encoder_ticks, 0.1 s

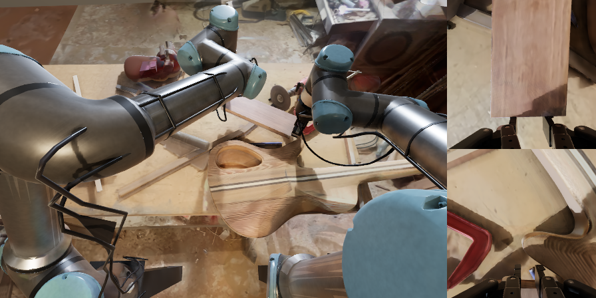R joints 80 -85 120 -124 -91 -71, 471 -265 98, -1 -2 -100, -87 49 0, 20. L joints 52 -57 81 -114 -90 -101, 625 -15 91, -1 0 -100, -89 45 1, 35. Camera 77 1 757, 45 -2 -90, -1 -100 1
2956,1075,3411,637,1011,1243,20,2638,1405,2966,752,1019,895,35

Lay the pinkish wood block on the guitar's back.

2951,1057,3431,635,1013,1210,20,2625,1370,3020,729,1014,855,35
